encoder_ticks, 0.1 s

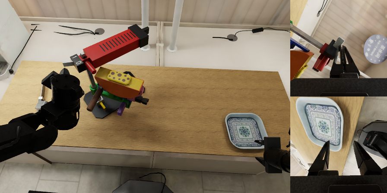R joints -18 99 -26 -7 9 68, 271 -389 95, 46 4 -88, -88 -7 -47, 48. L joints -27 97 -46 -24 47 -140, 388 260 326, 90 36 -24, 1 55 84, 0. Camera 40 -6 774, 53 4 -85, 7 -100 0
1847,3173,1752,1972,2146,2826,48,1739,3152,1521,1770,2579,453,0

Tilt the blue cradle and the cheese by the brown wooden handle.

1847,3173,1752,1972,2146,2826,49,1732,3128,1536,1810,2541,504,0
